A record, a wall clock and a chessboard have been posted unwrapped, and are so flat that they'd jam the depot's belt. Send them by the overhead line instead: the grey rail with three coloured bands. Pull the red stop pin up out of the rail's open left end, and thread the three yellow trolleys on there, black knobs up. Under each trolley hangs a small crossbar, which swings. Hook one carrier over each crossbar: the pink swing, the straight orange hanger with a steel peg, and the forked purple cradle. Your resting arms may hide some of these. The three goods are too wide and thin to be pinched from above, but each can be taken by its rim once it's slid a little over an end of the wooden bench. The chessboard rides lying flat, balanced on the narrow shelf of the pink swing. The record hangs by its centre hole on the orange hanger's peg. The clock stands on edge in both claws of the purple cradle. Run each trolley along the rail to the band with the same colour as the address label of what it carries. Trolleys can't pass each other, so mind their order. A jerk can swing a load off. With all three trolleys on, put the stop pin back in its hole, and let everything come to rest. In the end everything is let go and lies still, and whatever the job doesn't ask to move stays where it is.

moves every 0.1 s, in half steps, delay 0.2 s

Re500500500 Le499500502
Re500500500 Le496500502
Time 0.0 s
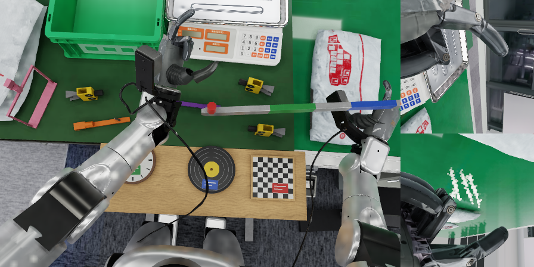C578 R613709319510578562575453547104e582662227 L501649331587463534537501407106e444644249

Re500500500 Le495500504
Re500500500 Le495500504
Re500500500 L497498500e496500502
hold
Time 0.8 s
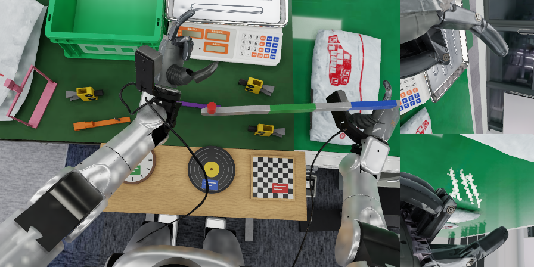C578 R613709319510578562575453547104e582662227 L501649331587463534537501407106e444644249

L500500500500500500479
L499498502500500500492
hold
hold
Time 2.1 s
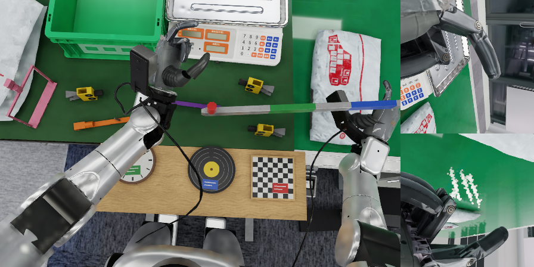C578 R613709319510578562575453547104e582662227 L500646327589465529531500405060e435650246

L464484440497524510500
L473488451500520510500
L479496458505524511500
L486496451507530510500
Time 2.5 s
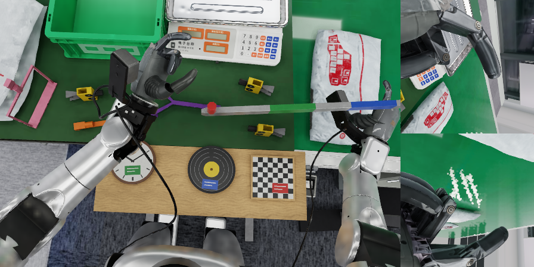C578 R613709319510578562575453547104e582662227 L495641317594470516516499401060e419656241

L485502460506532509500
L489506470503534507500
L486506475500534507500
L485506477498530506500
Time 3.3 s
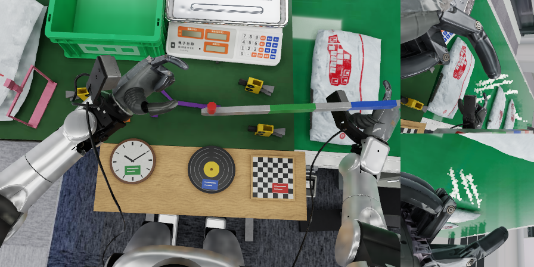C578 R613709319510578562575453547104e582662227 L490641303594478475475501403060e403653244

L495504489500508503500
L495502489499508502500
L495502489499508502500
L497502488502508501500
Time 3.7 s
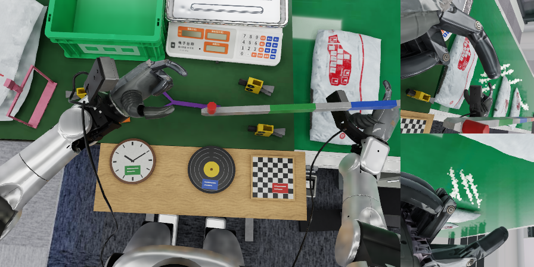C578 R613709319510578562575453547104e582662227 L489642300593480469468501405060e401652245

L497500490502508501500
L498500496
hold
hold
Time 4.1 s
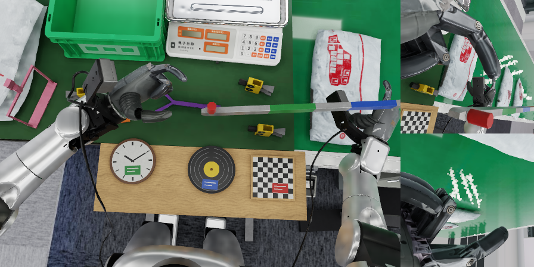C578 R613709319510578562575453547104e582662227 L489642298591481464463501407060e399651245

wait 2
L516508499504512505495
L531514498506524512495
L540510502508528513493
L539508504509528511500
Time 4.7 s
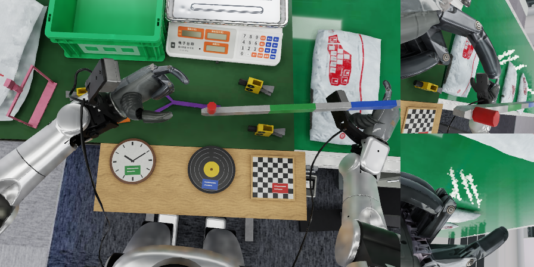C578 R613709319510578562575453547104e582662227 L490644298589484458457500410059e401649248

L540508502509528511494
L542508500509528511500
L529500501505516506500
L525496496505510503500
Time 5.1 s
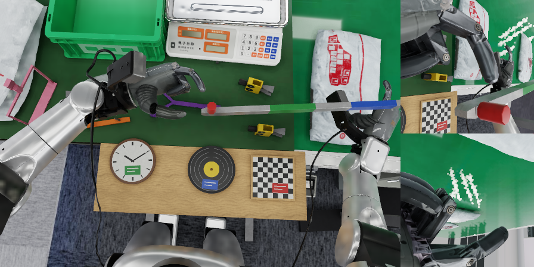C578 R613709319510578562575453547104e582662227 L497648297580495440440500420048e409644256

L521502491503510502500
L524502490503508502500
L516500494
L512498494
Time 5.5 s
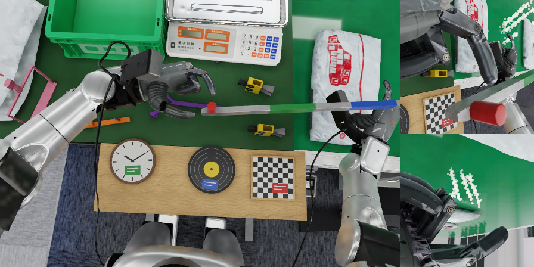C578 R613709319510578562575453547104e582662227 L502648297575499433433500425047e415640260

L511498491
L513500489
L511500488
L513502489
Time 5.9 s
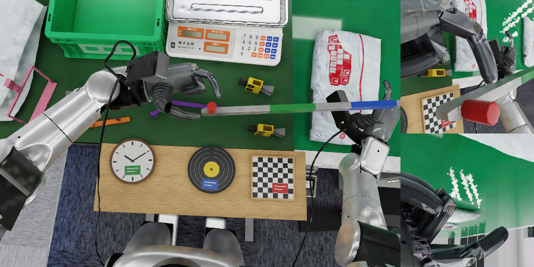C578 R613709319510578562575453547104e582662227 L504648296574500433433501426047e417640261

L513500489
L509500491
L503500495
hold
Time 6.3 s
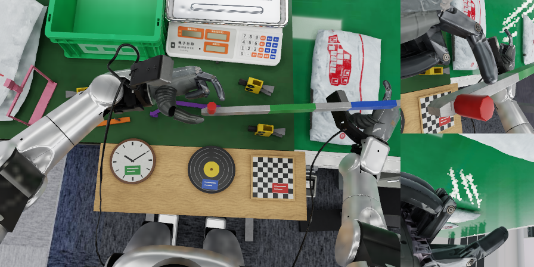C578 R613709319510578562575453547104e582662227 L506648294574500433433501426047e417640260

hold
L501502498499502502460
L501502498499502502460
L503500500500500500485
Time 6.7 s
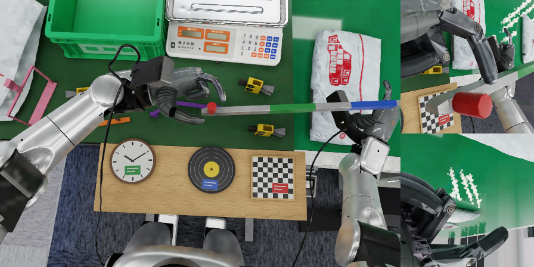C578 R613709319510578562575453547104e582662227 L506648294574500432432500426032e417641260

L503500500500500500488
L500500500500500500488
L500500500500500500488
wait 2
L500482500
L500464500
L500450500
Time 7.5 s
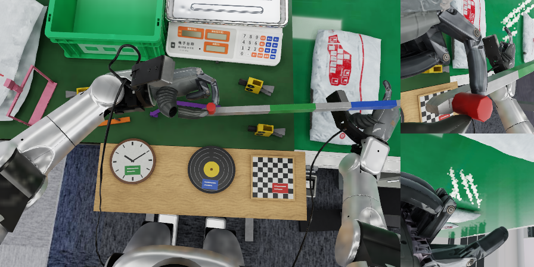C578 R613709319510578562575453547104e582662227 L506648294574500432432499426016e417640260

L499452502
L497470500
L496490502
L496500502
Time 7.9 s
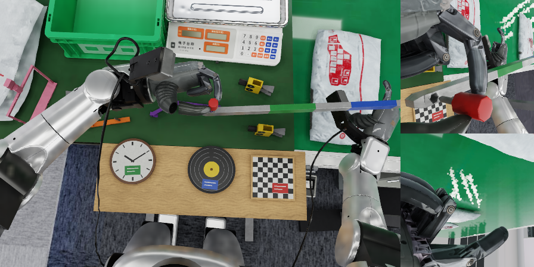C578 R613709319510578562575453547104e582662227 L507640293573500432432500427016e415640261

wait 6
L488496506511500513490
L477492515523500523490
L463500520527500527490
L457514519527500527490
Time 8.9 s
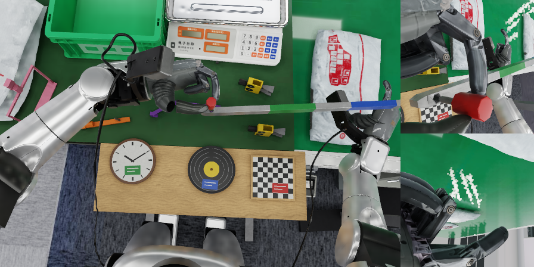C578 R613709319510578562575453547104e582662227 L505639294573507432432499427016e412638261

L451534517528498530490
L448544517528498530490
L450554516525500527490
L455556512523500523490
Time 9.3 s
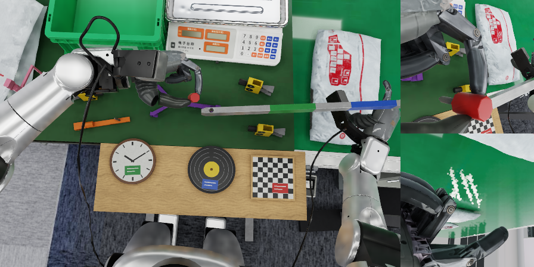C578 R613709319510578562575453547104e582662227 L497643297569535437432500426016e404633264

L468542507517500517490
L471542506516500516490
L468554507518500520490
L469552505516500519490
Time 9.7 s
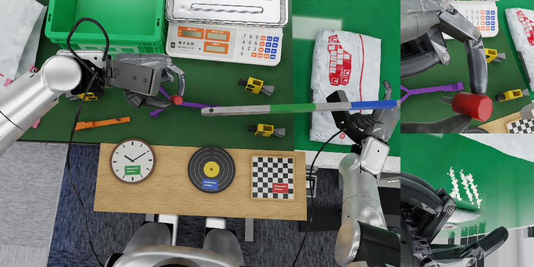C578 R613709319510578562575453547104e582662227 L489654299562555443432500426015e399631264

L473554503517500517490
L476564503519502518490
L477562501514502518490
L482562502514500518490
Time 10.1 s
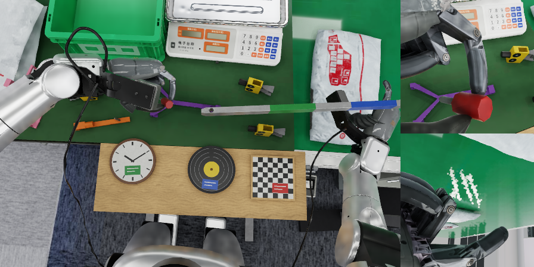C578 R613709319510578562575453547104e582662227 L483665301553570452432501426015e396631263

L482568502518500520490
L484566498516500519490
L488566499516500519490e512528484
L492572497518502520490e517532483
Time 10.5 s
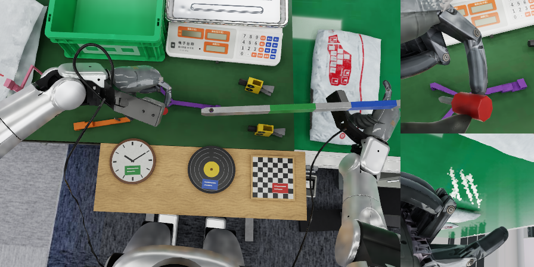C578 R613709319510578562575453547104e582662227 L479678301543582461432501427015e396633262

L500568490513502517490
L504568491514502518490
L505570493518502520490
L507562490514502518490
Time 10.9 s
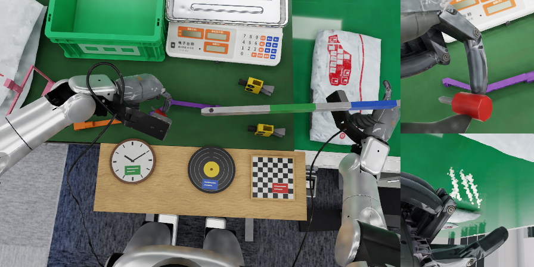C578 R613709319510578562575453547104e582662227 L477692302531591472431501427015e399638259

L511562488514502518490e531534478
L514568488518502520490e537540472
L518562478513502517490
L517552480512502514490
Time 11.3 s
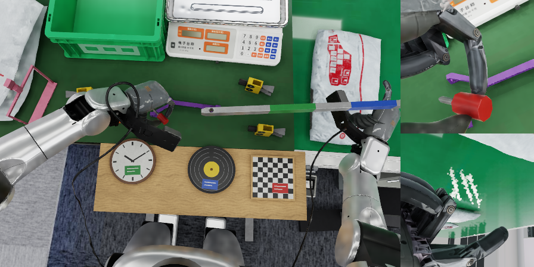C578 R613709319510578562575453547104e582662227 L477705302517597485431501428015e403642257

L515546486511500513490
L513542485509500511490
L514534488509502509490e528522478
L509522491504502505490e521520478
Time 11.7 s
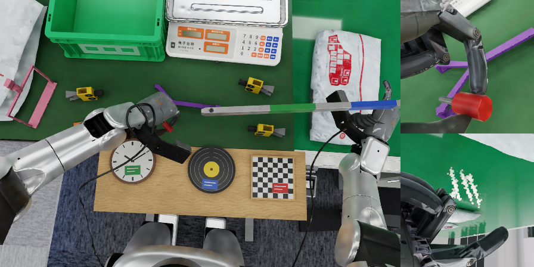C578 R613709319510578562575453547104e582662227 L480715299506600494431500428015e409646254

L507520487
L503520492
L503518495
L503516495
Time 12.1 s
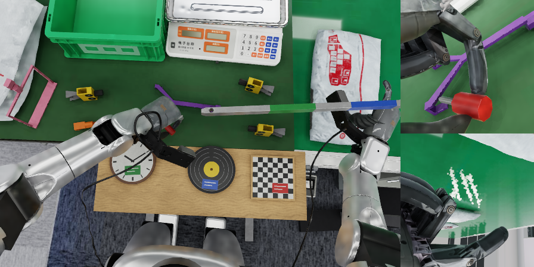C578 R613709319510578562575453547104e582662227 L480719298503600497430500428015e413649251

L503514495
L503514495
L503514495
L503512495e513508489
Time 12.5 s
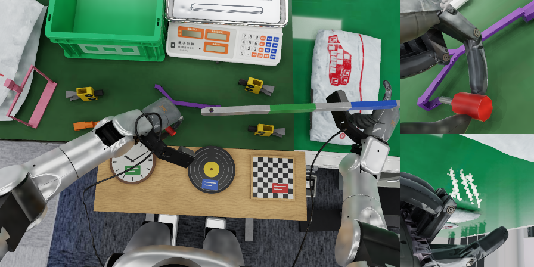C578 R613709319510578562575453547104e582662227 L480722298503600497431500428015e415650250

L503508495e508508489
L504506491
L502502494
hold
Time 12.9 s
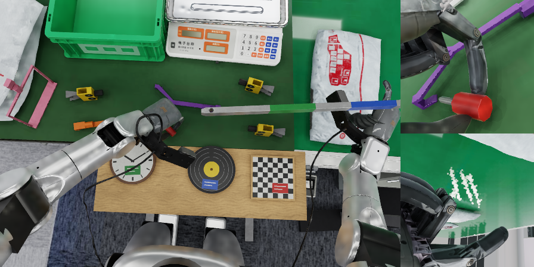C578 R613709319510578562575453547104e582662227 L481724298503600497430500428015e417651249

L502506497
L502510497
L503512495
L505512493
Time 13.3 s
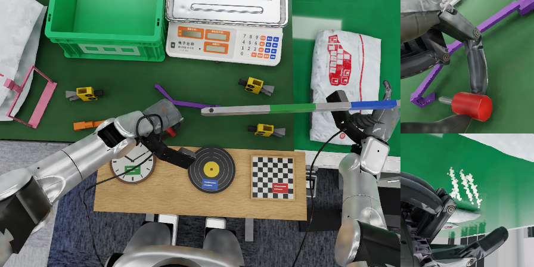C578 R613709319510578562575453547104e582662227 L481724298503600497430500428015e417651249

L505510493
L500500500500500500490
L500500500
hold
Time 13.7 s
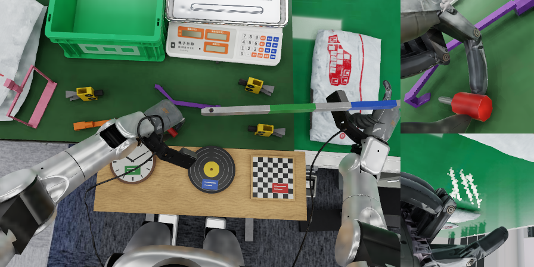C578 R613709319510578562575453547104e582662227 L481725298504600497430501428015e419651249

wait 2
L500500500500500500516
L500500500500500500516
L500500500500500500513
hold
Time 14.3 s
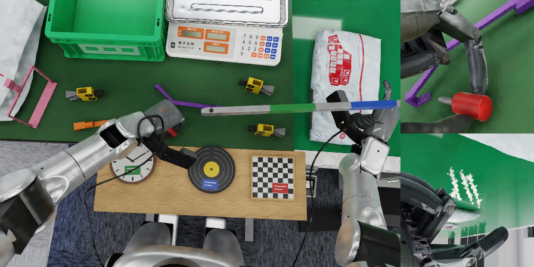C578 R613709319510578562575453547104e582662227 L481725298504600497430500428019e419651249

hold
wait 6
L500476500
L500450500
L469446512501488498500
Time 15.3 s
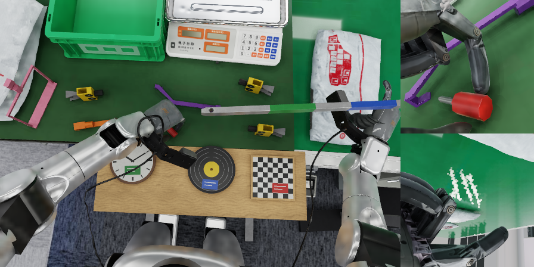C578 R613709319510578562575453547104e582662227 L482725298503600497430500428024e417651249

L438456522500476497500
L420476522498474496506
L422488523500476497506
L425492523498476499500
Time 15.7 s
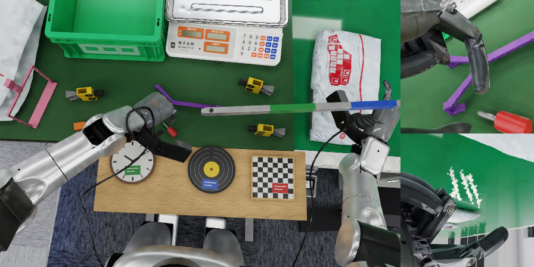C578 R613709319510578562575453547104e582662227 L476714300507600497438502421025e408651248

L428490522497474498507
L428488522497474498507
L428490522498476499505
L428488522498476499507
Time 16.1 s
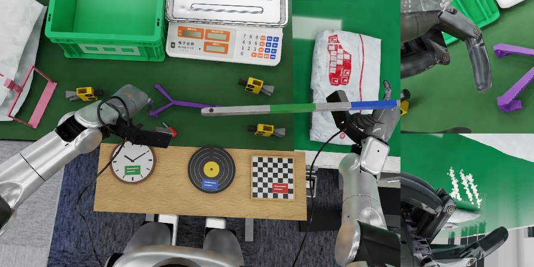C578 R613709319510578562575453547104e582662227 L462711306510599497453502411030e398651245

L428488522498474496507
L429488523498476496505
L428490522498476499507
L429488523498474499506
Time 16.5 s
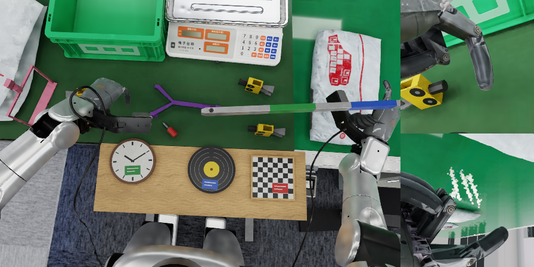C578 R613709319510578562575453547104e582662227 L448708311513599497470502405036e391650242

L434488520500476497500
L457494511498486499500
L466496510500490500500
L467494511498488499500
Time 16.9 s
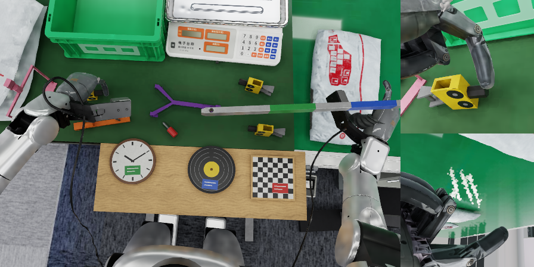C578 R613709319510578562575453547104e582662227 L436706315516599499486501401039e386649240

L463494510498488499500
L470498508500490500500
L474498506500492500500
L479498505500494500500
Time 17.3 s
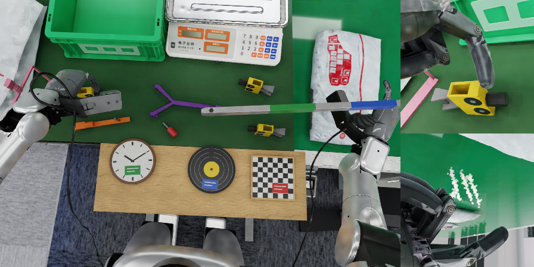C578 R613709319510578562575453547104e582662227 L430704317517599500493501400039e385648239

L482498504499494502500
L485500504499494502500
L485500504500494500500
L482498504
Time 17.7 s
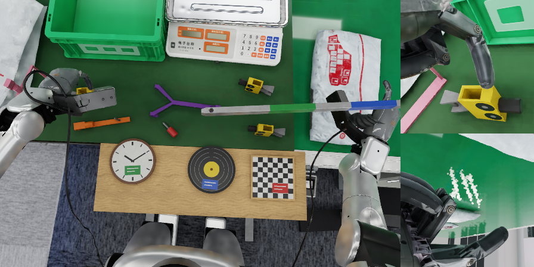C578 R613709319510578562575453547104e582662227 L427704318517598500497501400039e384648239

L485500504500496500500
L490500503
L496500499
hold
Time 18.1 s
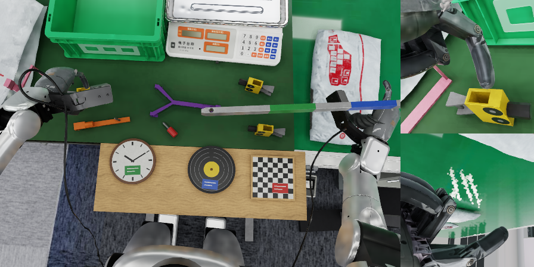C578 R613709319510578562575453547104e582662227 L425704319517598501500501400039e383647239

hold
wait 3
L488522516498492499500
L479538526498486499500
L483538527498488499500
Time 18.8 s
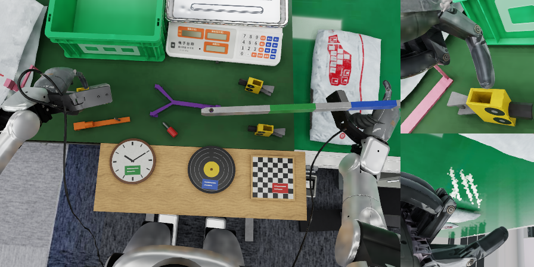C578 R613709319510578562575453547104e582662227 L424704320518598501502500400039e383648239

L495532521500492500500
L498528516
L502524511498498499500
L500518510
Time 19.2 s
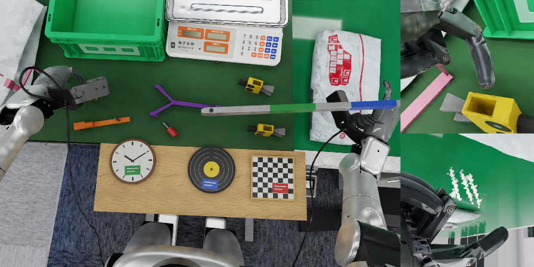C578 R613709319510578562575453547104e582662227 L419712324517599502510500400039e388648242

L505516506
L508514503
L509512501
L509510501
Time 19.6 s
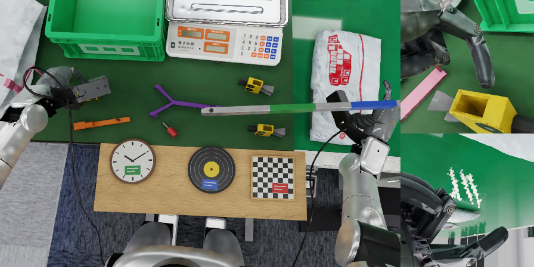C578 R613709319510578562575453547104e582662227 L419716326517598501511499401039e391648244

L507512500
L507512500
L507506500
L506502502
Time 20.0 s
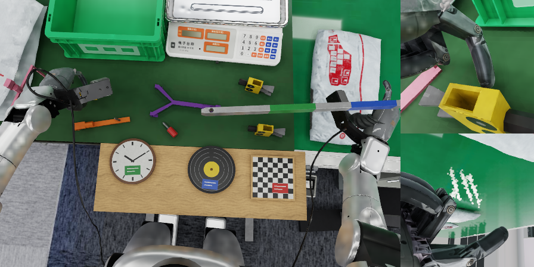C578 R613709319510578562575453547104e582662227 L419718326517598501511499401039e393649245

L504500501
L504500501
L504500501
L504500501
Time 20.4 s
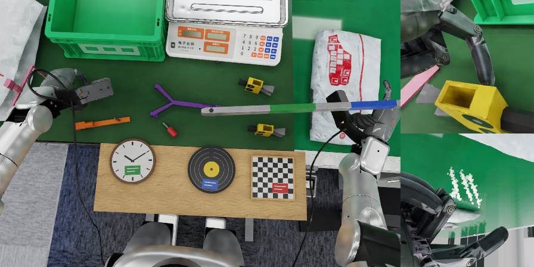C578 R613709319510578562575453547104e582662227 L420719326518598501511499401039e394649245

hold
hold
L500500500500498500460
L500500500500498500460
L500500500500500500484
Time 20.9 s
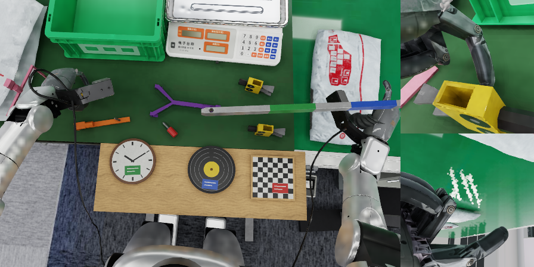C578 R613709319510578562575453547104e582662227 L420719326518598501511499401029e394649245

L501500498501500498484
L501500498501500498484
hold
hold
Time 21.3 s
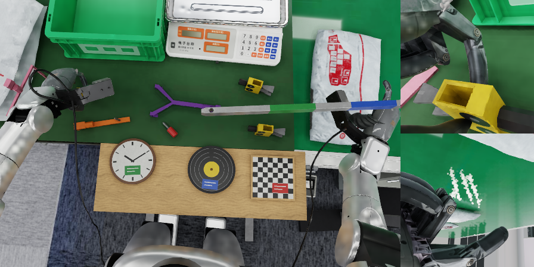C578 R613709319510578562575453547104e582662227 L420719326518598501511499401019e394649245

L499476502
L499454502
L494444501
L492448497
L494470498
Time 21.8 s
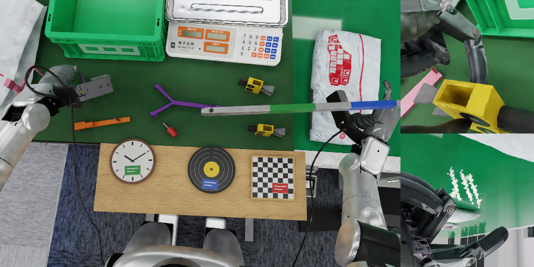C578 R613709319510578562575453547104e582662227 L421713326519598502511499401019e391648244

L493492500
L497502498
hold
hold
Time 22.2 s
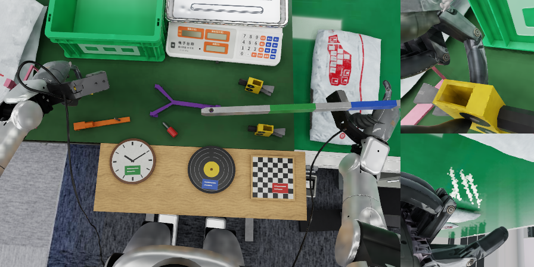C578 R613709319510578562575453547104e581663226 L421707326518598502511500401019e388648242

R489492492497496500500 L520484490499500487490
R478482487494492501500 L542466479503500472490
R477490484496492499500 L533474482503500478490
R477494481496492499500 L531478478501500478490
R474488481494490501500 L543464477502502470490
R480490483497492500500 L536472481502502477490
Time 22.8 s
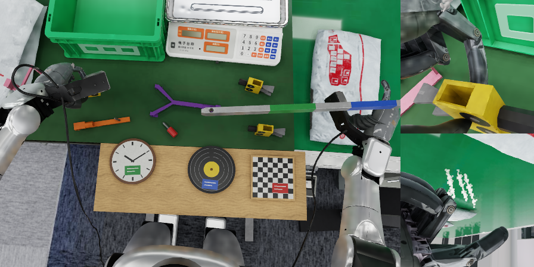C578 R610706317507579560572454552104e580667218 L427702323533594503511499401019e386649239

R481490482496492502500 L534476480502500477490
R477486481494488501500 L545466475502500470490
R482488484497492500500 L538474481502502477490
R475486477496488502500 L540474479502502477490
